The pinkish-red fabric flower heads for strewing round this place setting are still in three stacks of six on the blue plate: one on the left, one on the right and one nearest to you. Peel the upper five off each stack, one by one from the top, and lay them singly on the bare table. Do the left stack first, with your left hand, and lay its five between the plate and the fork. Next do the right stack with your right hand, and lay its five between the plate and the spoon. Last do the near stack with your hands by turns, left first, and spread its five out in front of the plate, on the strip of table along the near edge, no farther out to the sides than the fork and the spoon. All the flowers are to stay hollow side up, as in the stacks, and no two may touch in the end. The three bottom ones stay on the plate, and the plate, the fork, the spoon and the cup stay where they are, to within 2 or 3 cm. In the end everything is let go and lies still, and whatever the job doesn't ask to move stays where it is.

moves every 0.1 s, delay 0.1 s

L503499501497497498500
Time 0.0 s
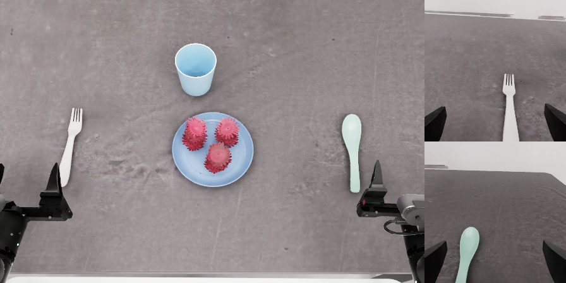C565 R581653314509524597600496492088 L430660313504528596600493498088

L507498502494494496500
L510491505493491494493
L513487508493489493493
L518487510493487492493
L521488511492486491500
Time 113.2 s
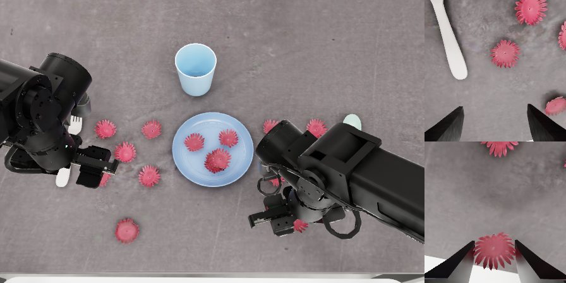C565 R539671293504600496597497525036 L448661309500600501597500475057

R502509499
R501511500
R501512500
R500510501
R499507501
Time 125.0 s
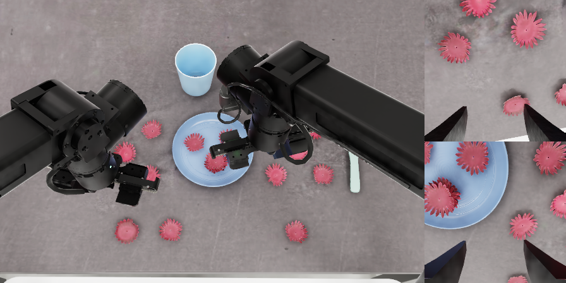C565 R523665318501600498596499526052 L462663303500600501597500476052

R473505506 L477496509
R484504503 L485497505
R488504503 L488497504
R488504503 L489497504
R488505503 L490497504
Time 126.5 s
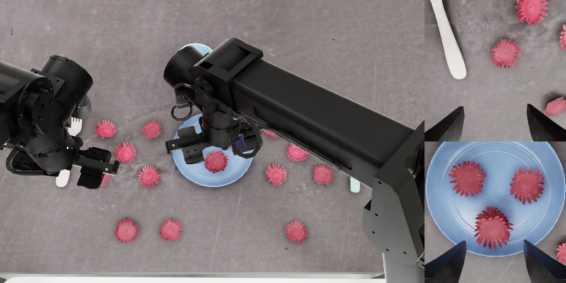C565 R507669322502600497597499526052 L448662308500600500597500475057

R500502501 L501497501
R500503501 L501497501
R500503501 L500498500
R501502501
hold
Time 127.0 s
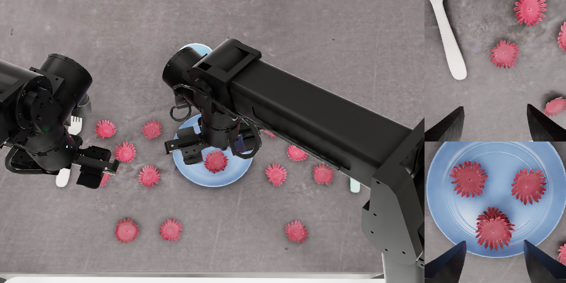C565 R507669322502600497597499526052 L448661309500600501597500475057

hold
hold
hold
R498506501500500499506
R496511502500499499506
R496513502
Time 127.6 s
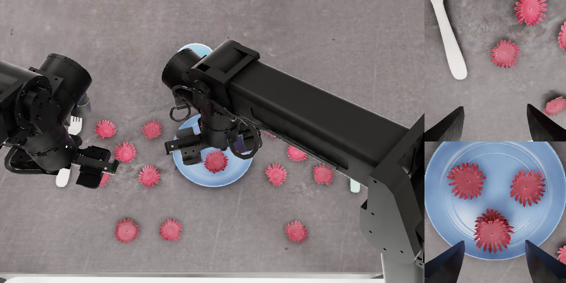C565 R507671322503600497597498526056 L448661309500600501597500475057

R498512502
R499508501500500501473
R499503501500500501473
R499500501500500501485
R500500500500500500494
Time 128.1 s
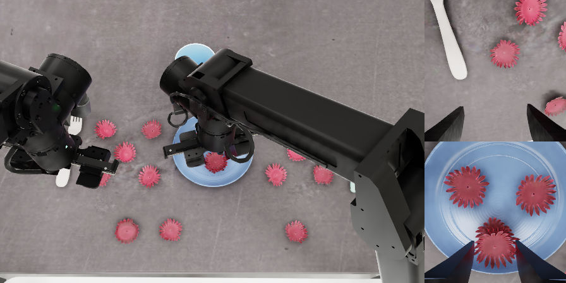C565 R506675322503600498597498526037 L448661309500600501597500475057

R500500500500500500495
R500500500500500500495
R500494500500500500505
R500489500
R500481500
R501476499
R501482499
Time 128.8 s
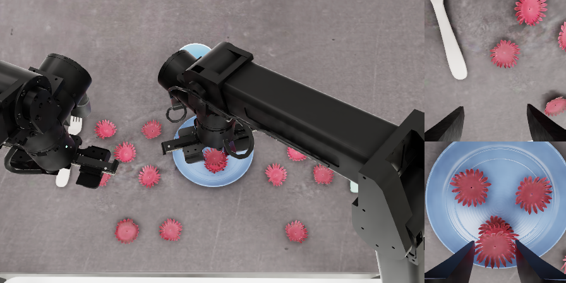C565 R506671323503600498597498526036 L448661309500600501597500475057

R502492498
R502498498
R501498499
R501498499
R501498499
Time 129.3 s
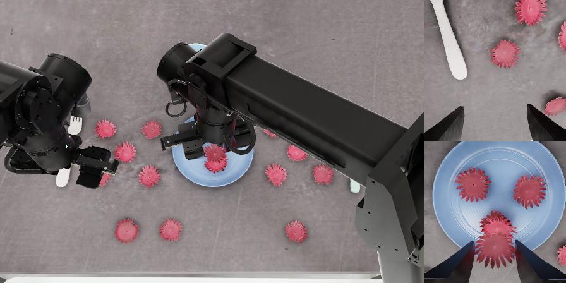C565 R506668323503600498597498526036 L448661309500600501597500475057

hold
hold
hold
R504501491
R509502482
R513502474
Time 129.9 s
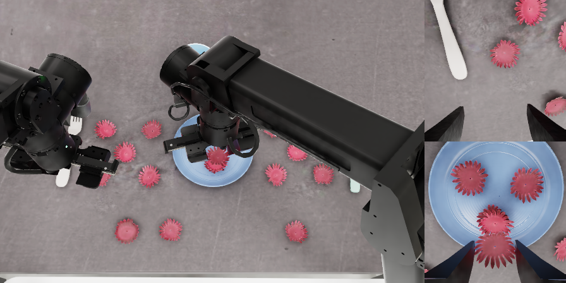C565 R509668319504600497596497526036 L448661309500600501597500475057

R514503471
R513503472
R513504472
R514505471
R513505472
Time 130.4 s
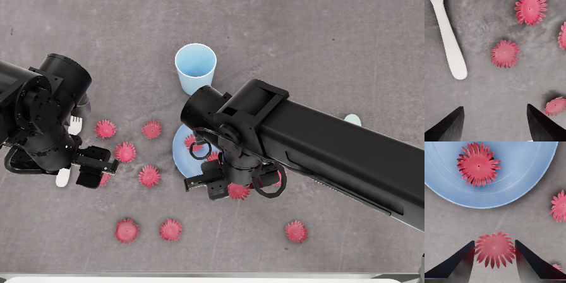C565 R516669305504600497596497526036 L448661309500600501597500475057

R512509475
R510512479
R508512483
R503507491
R501508495
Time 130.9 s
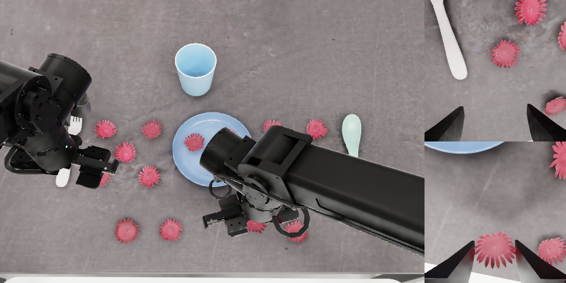C565 R522673294504600497596497526036 L448661309500600501597500475057

R500511497
R501512497
R500509498
R500507498
R499507499
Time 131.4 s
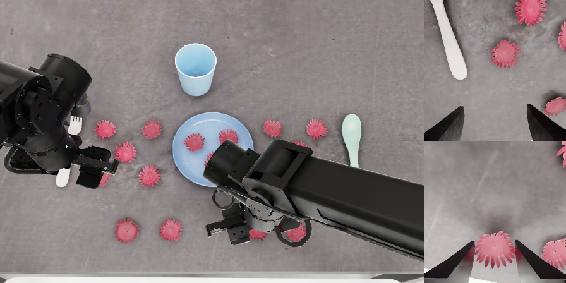C565 R523678292503600498597497526036 L448661309500600501597500475057

R499508500
R499508501
R499506501
R499504501500500500514
R499504500500500500514
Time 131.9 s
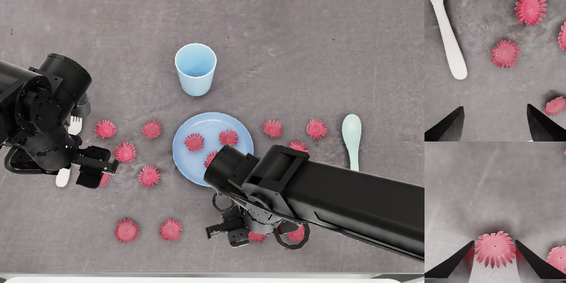C565 R523680292503600498597498526039 L448661309500600501597500475057

R500503500500500500509
hold
hold
hold
R500490500 L512502503
R500479500 L524504505
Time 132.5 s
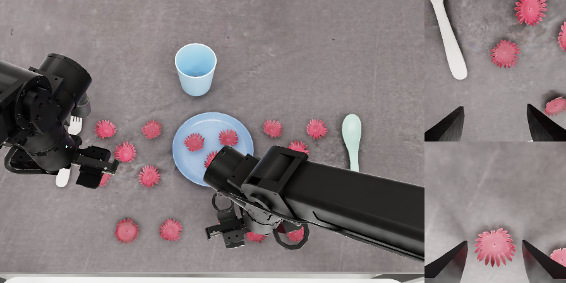C565 R523680292503600498597498526050 L449661309500600501597501475057

R507472501 L533505507
R516471501 L536505509
R520471501 L538506509
R514480500 L526505506
R519486501499499500507 L525505506
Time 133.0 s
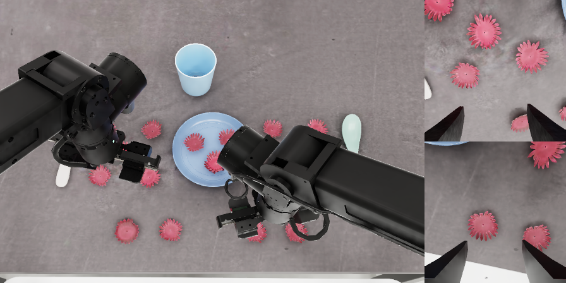C565 R527668293502600499597498525050 L464663312500600501596501473057

R527486502499499500507 L530505508
R532484503 L537506508
R522489500 L525505506
R522492500499498499509 L524505506
R528492502499499500509 L530505507
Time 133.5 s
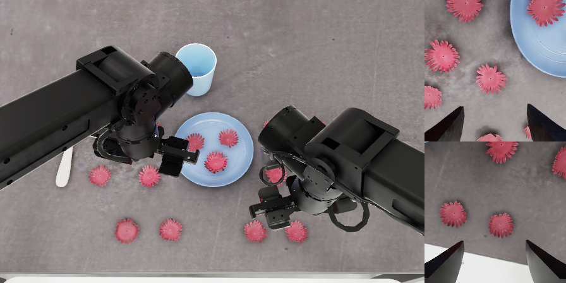C565 R539661295502600499597498525060 L478665316500600501597500474057

R534490503 L537507507
R523493501 L524506504
R523493500499497500508 L522506504
R530491502500498500508 L527506506
R534489502 L531508506
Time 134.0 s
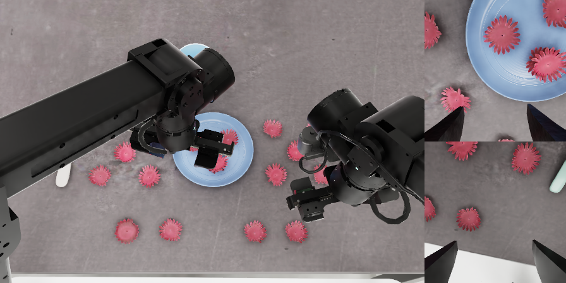C565 R552658297502600499597498524070 L492666319501600501597500474057

R533490502499497500509 L527509504
R529491503499497500509 L521509503
R524491503 L516509503
R514494501 L509507501
R511495501500498501507 L505507500
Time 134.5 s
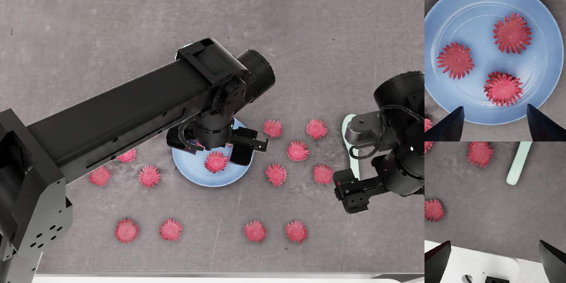C565 R566654299503600498597498524081 L504669321501600501596500474057

R511495501500499501507 L504508500
R511495501 L504509500
R509495501 L503508500
R507496501 L503507501
R503497500 L502505501
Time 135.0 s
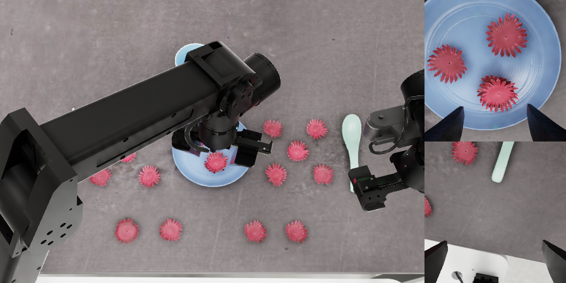C565 R572652300503600498597498524087 L505671321500600501597500474057

R503497500 L501505500
R505496501 L501504500
R506496501 L501504500
R504497501 L501504500
R501498500 L500504500
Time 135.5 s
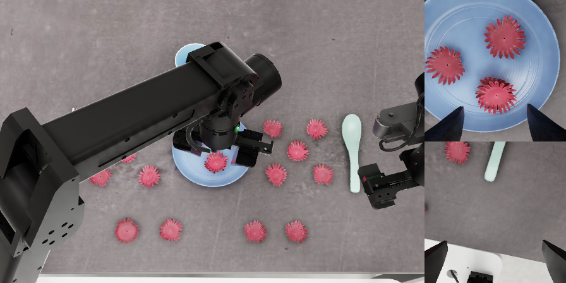C565 R574651300503600498597498525087 L505671321500600501597500474057

L500503500
hold
hold
hold
hold
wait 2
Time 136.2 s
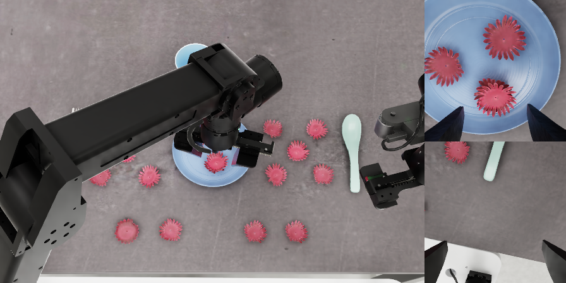C565 R575651300502600498597498525087 L506672321500600501597501474057

hold
L500506500
L500511501
L501514501
L501513501
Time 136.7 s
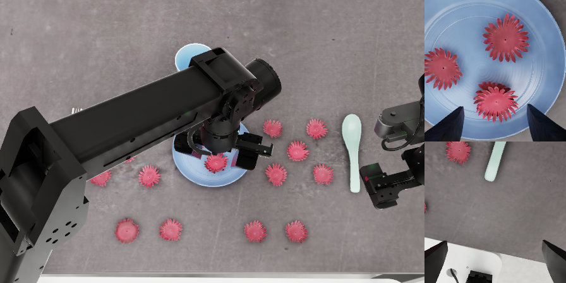C565 R575651300502600498597499525087 L506676321499600500597501474057

L500507501500500500475
L500502501500500500475
L500500501500500500486
L500500501500500500493
L500499501500500500494
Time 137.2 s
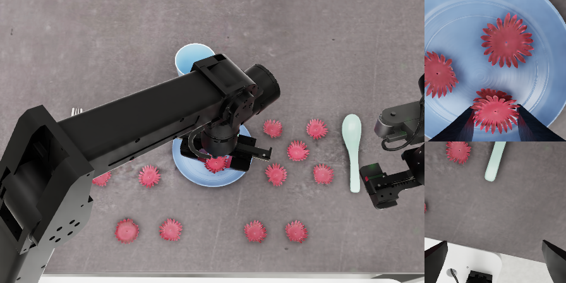C565 R575651300502600498597499525087 L506678321499600500597501474038

L500499501500500500494
L500494500500500500504
L500488500
L500481500
L499476499
L499483499
L499491498
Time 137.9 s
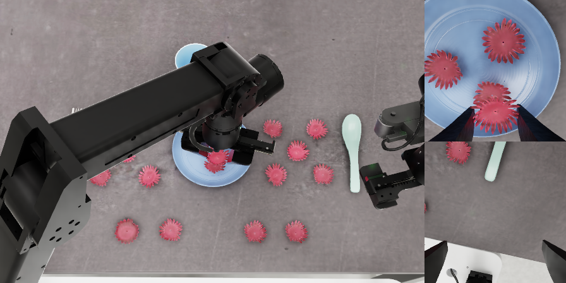C565 R575651300502600498597499525087 L506672321499600500597501475038

L499496499
L499497499
L500497499
L500497499
L500497499
hold
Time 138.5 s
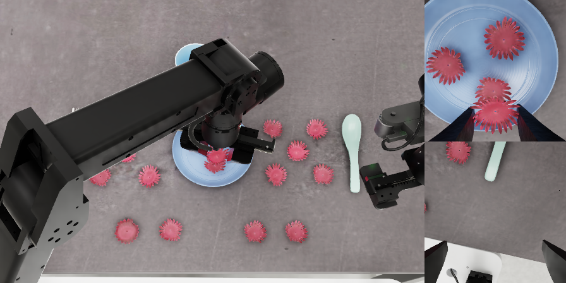C565 R575651300502600498597499525087 L506671321499600500597501474038

hold
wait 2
L499500488
L498501476
L499501467
L501502465
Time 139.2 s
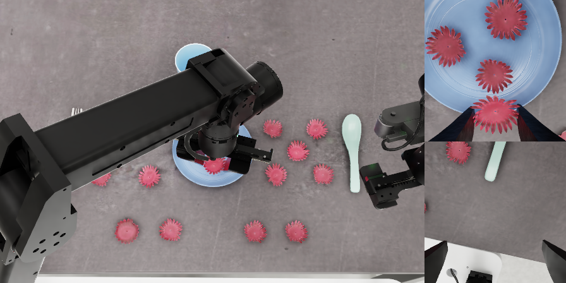C565 R575651300502600498597499525087 L504670313498600500597502474038

L500502464
L501502477
L500505477
L499508474
L500508471
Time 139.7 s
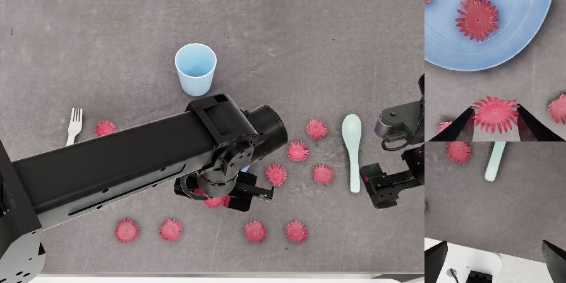C565 R575651300502600498597499525087 L504671299498600500597502474038

L502506483
L501509490
L500513493
L500514492
L501511494
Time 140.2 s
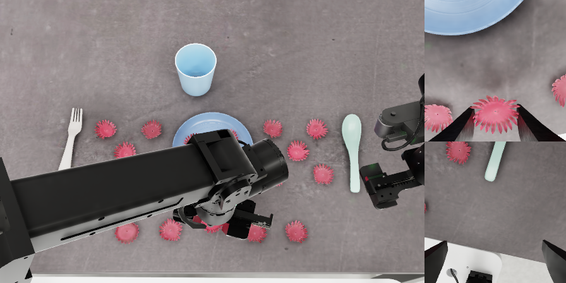C565 R575651300502600498597499525087 L504676292498600501597502474038

L501508495
L501507498
L500508499
L500509500
L500509499
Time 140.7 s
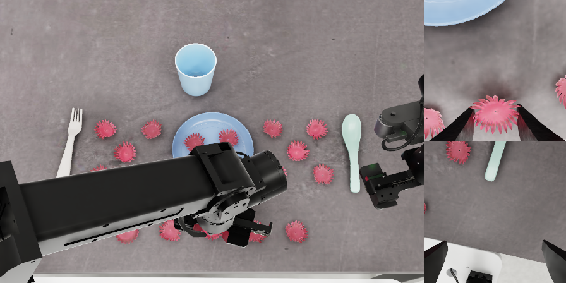C565 R575651300502600498597499525087 L504678291499600501597502474038

L500508499500500500514
L500507499500500500514
L500505500500500500509
L500504500
L499504500
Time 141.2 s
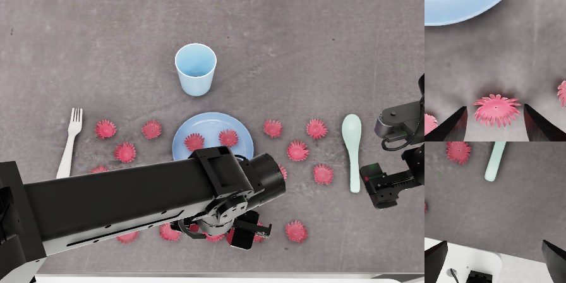C565 R575651300502600498597499525087 L504680291500600502597501474051

L499504500
L499503499
L499502500
hold
L499489500
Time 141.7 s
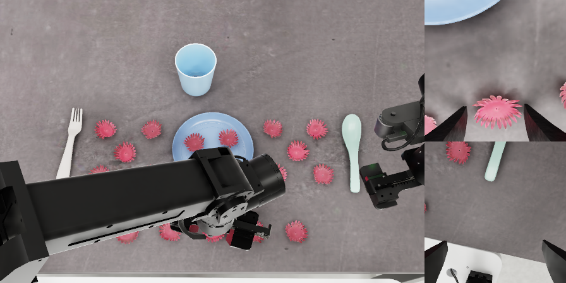C565 R575651300502600498597499525087 L504681291499600501597501474051

L499477500
L486463502
L472456503
L464465504
L462478503
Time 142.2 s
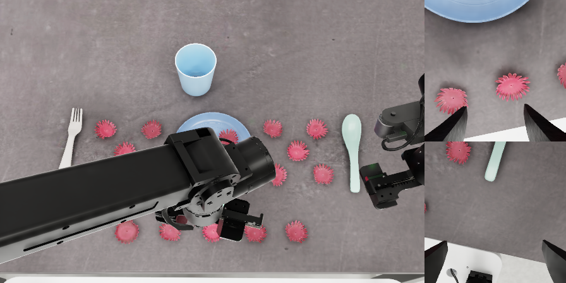C565 R575651300502600498597499525087 L498668292500600502597500476051

L461486503
L476491502
L476492502499502500511
L470492502500502500511
L463489503500501500505
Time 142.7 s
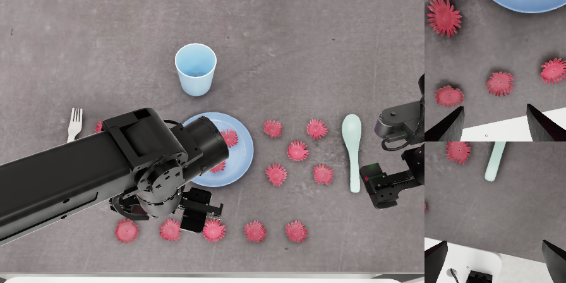C565 R575651300502600498597499525087 L482662294499600501597501476061

L476493502
L475494502500502500507
L470492503500502500507
L463489504
L476493501
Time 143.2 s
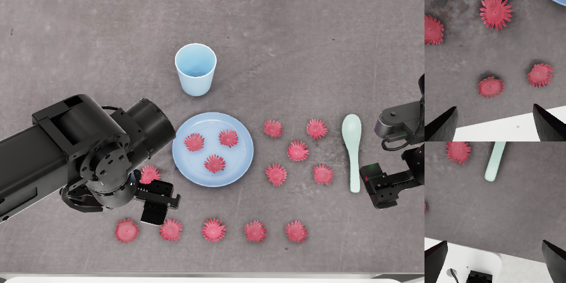C565 R575651300502600498597499525087 L467658296499600501597501477068

L476494500500502500508
L470492502500502499508
L463490503
L476493500
L478494500499503500508
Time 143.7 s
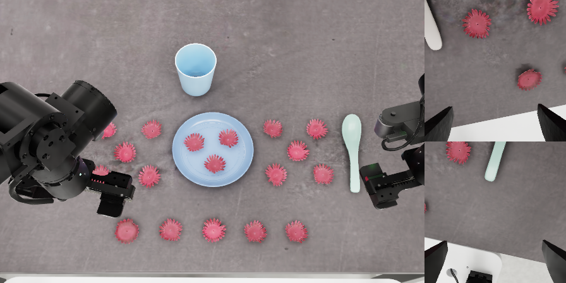C565 R575651300502600498597499525087 L454656297499600502597501477076

L474493502500502499508
L473492501
L483495499
L487496499499503500505
L487496500499502499505
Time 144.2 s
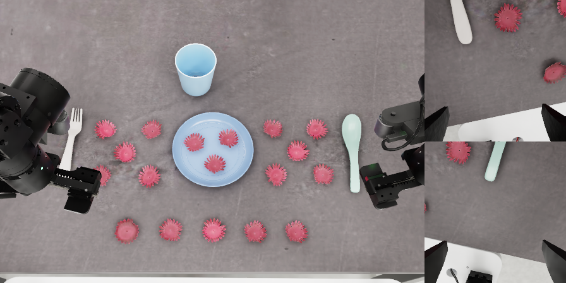C565 R575651300502600498597499525087 L444653298499600501597501476084

L487495500
L491494500
L493494500
L496495500
L496496501
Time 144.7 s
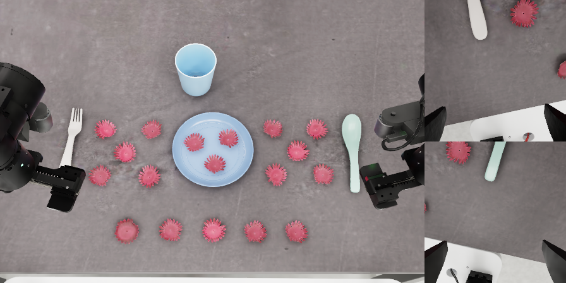C565 R575651300502600498597499525087 L438653298499600500597501476088

L495495501
L494495501
L496495500
L499496500
L500496500
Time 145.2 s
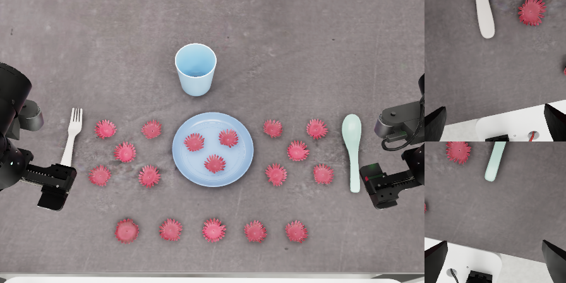C565 R575651300502600498597499525087 L436652299499600500597501475088

L501496500
L501496500
L501496500
L501497500
L501498500
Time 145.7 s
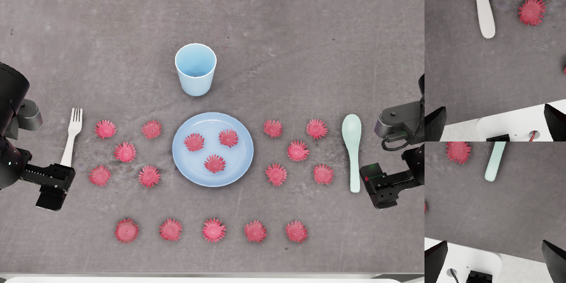C565 R575651300502600498597499525087 L435652299499600500597501475088

hold
hold
hold
hold
hold
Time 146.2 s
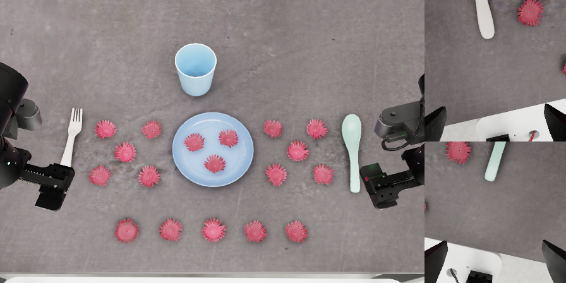C565 R575651300502600498597499525087 L436651299500600501597500475088

hold
hold
hold
hold
hold
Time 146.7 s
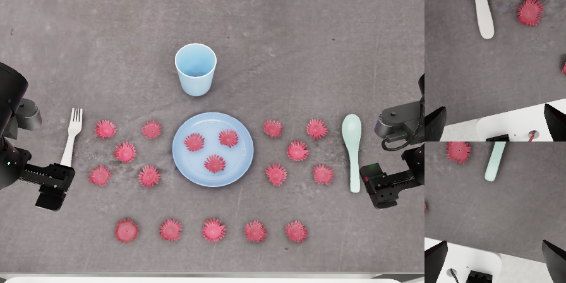C565 R575651300502600498597499525087 L436651299500600501597500475088

hold
hold
hold
hold
hold
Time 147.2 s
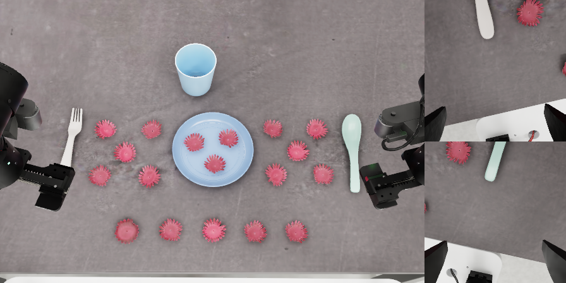C565 R575651300502600498597499525087 L436651299500600501597500475088

done
